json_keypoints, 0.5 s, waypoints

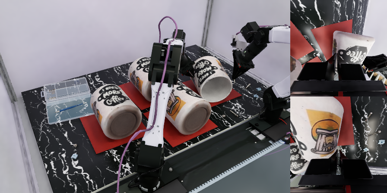R 221 -298 117, 46 14 -88, -25 -93 -28, 0. L 353 -155 102, 19 -63 -75, -21 -77 60, 0. Camera -424 576 752, 69 -41 -60, -52 -85 0
{"right": {"points": [165.7, -315.2, 222.4, 223.7, -289.1, 120.1, 218.6, -307.6, 114.5]}, "left": {"points": [330.5, -78.7, 192.2, 350.6, -162.6, 108.2, 354.8, -147.1, 96.2]}}

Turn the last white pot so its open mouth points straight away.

{"right": {"points": [156.6, -317.6, 214.2, 213.7, -294.6, 110.8, 208.1, -313.1, 105.5]}, "left": {"points": [350.3, -76.0, 182.6, 381.3, -159.6, 101.7, 385.6, -144.1, 89.8]}}
